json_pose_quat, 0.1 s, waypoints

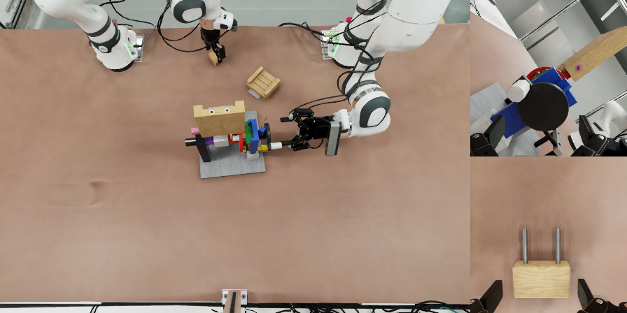R 4 -83 26, 0 0 -100, 80 59 0, 88. L 462 165 170, 11 -99 0, -56 -6 83, 89. Camera 827 30 932, -34 -2 -94, 0 100 -2
{"right": {"position": [0.004, -0.083, 0.026], "rotation": [0.002, 0.451, 0.893, 0.000], "gripper": 0.088}, "left": {"position": [0.462, 0.165, 0.170], "rotation": [0.662, 0.687, -0.171, 0.244], "gripper": 0.089}}

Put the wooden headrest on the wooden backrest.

{"right": {"position": [0.004, -0.081, 0.014], "rotation": [-0.001, 0.450, 0.893, 0.002], "gripper": 0.089}, "left": {"rotation": [0.663, 0.687, -0.173, 0.244]}}
